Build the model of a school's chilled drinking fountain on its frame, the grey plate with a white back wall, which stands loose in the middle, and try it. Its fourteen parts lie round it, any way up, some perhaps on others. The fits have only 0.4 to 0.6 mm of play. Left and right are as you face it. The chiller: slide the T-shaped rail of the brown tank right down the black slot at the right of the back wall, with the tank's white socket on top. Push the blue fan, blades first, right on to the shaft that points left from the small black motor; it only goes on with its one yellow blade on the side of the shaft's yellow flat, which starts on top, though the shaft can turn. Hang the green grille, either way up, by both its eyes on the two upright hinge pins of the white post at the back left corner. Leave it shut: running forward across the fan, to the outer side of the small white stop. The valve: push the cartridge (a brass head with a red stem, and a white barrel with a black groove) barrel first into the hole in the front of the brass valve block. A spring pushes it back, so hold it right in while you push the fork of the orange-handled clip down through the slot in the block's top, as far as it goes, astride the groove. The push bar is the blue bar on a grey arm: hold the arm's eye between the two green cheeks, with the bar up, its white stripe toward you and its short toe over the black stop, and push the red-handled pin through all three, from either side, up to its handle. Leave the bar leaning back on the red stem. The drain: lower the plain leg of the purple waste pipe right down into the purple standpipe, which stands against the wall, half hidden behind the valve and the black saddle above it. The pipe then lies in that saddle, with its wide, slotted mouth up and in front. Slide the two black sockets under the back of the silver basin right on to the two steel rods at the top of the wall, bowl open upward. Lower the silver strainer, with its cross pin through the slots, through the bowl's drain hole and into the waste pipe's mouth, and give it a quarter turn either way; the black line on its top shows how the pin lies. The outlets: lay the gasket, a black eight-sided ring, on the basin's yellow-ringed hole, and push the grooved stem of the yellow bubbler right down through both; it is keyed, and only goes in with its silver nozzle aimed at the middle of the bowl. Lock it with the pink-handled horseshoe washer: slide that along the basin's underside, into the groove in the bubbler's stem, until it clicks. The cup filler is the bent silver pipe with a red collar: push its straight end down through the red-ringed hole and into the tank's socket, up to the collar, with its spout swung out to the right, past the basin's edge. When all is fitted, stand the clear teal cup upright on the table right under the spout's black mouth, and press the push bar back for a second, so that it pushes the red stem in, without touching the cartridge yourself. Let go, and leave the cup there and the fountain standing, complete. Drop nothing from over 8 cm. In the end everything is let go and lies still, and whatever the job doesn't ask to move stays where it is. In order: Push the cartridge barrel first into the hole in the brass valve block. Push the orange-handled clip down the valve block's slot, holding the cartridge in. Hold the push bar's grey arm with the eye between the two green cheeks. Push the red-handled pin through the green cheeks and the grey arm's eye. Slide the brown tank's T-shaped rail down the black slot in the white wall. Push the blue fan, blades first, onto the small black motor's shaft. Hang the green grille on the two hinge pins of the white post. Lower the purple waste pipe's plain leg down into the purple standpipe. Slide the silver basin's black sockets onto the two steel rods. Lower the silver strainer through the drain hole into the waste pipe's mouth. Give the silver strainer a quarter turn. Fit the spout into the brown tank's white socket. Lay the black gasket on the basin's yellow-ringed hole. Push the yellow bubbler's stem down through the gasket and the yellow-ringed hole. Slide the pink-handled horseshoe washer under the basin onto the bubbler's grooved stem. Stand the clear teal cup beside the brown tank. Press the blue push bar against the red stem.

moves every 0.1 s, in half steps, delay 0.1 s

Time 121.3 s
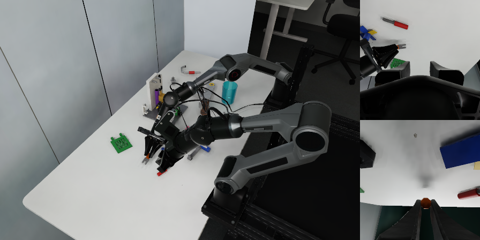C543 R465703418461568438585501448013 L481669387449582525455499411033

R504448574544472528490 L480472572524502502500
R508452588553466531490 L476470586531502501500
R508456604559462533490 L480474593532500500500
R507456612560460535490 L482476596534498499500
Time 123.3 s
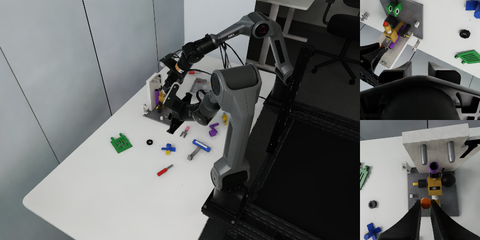C543 R482676487458589518550506586013 L485672447448556565456548424027

R484494532513494506490 L523518563516490504495
R485502525508498507490 L526520564517490506495
R483504522504500507490 L528522564519490505500
R482508520502502508490 L528524564519488505500
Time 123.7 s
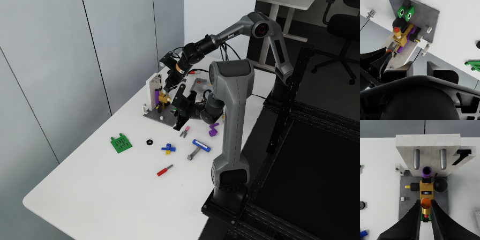C543 R483677491458588522546499589013 L490677457444549566458552426022

R481502518501502509490 L529528562519488505500
R481496516500502507490 L531532561519488505500
R482492513500502507490 L531536561521486504500
R482490513501502509490 L529536562523486503500
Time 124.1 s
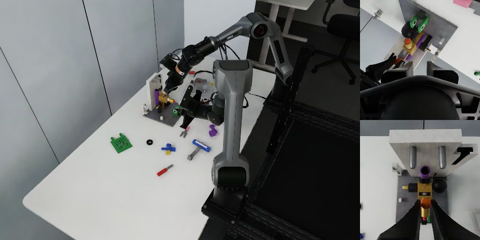C543 R483679491458588523547499589013 L495683468439541567459557428022

R481488511501502509490 L524536558522486501500
R481488511500500507490 L518536554522488501500
R484490509500500507490 L509532551521488500500
R488490507 L500528548520488498500
